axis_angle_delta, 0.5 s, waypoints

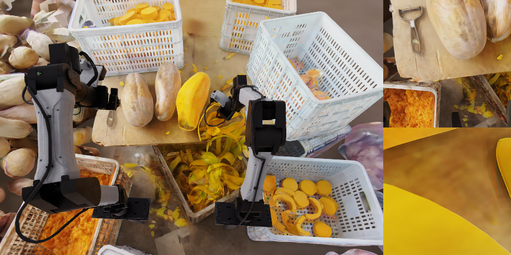R 437 -149 401, 21 39 -90, 86 -51 -2, 23. L 276 274 672, 44 -2 -90, -1 -100 1, 98. Camera -126 -32 1214, 51 1 -86, 5 -100 1

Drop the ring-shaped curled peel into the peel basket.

right position: 0.0 -0.1 -0.6; rotation: -0.67 0.38 -0.63 1.0; gripper: 0.6
